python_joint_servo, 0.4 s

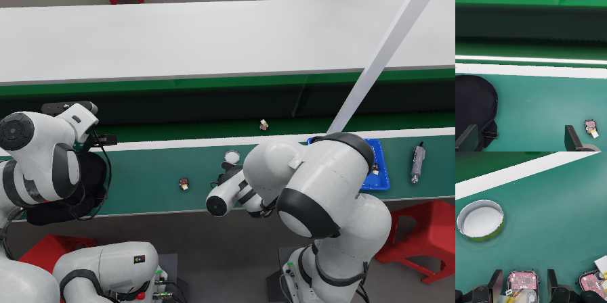R joints 62 12 -16 -151 -85 146 152, 360 -76 31, 58 -28 -77, -44 -90 0, 51. L joints 4 -63 7 -160 4 124 6, 347 371 386, 46 2 -89, 4 -100 0, 90. Camera -99 6 1113, 48 -3 -88, -6 -100 1
right.servo_j([1.082, 0.209, -0.285, -2.635, -1.480, 2.548, 2.645])
right.gripper.move(0.051)
left.servo_j([0.078, -1.100, 0.124, -2.784, 0.070, 2.156, 0.099])
left.gripper.move(0.090)

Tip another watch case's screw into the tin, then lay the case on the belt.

right.servo_j([1.065, 0.267, -0.278, -2.603, -1.505, 2.570, 2.677])
right.gripper.move(0.041)
